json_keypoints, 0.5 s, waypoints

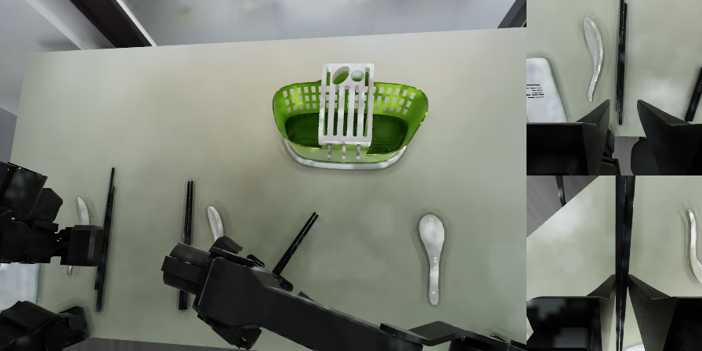R 103 -6 68, 0 -2 -100, 54 84 -2, 11. L 146 335 107, -1 0 -100, 2 -100 0, 32. Camera 128 -113 775, 22 17 -96, 5 -99 -16
{"right": {"points": [103.7, -3.5, 187.6, 94.8, -19.4, 67.9, 111.6, 6.9, 67.3]}, "left": {"points": [147.4, 335.4, 226.9, 146.3, 309.5, 106.9, 145.4, 361.2, 106.9]}}

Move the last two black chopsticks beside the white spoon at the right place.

{"right": {"points": [144.1, -143.0, 183.5, 140.9, -158.3, 63.8, 146.0, -133.7, 63.2]}, "left": {"points": [147.6, 335.4, 226.9, 146.2, 309.5, 106.9, 145.3, 361.3, 106.9]}}
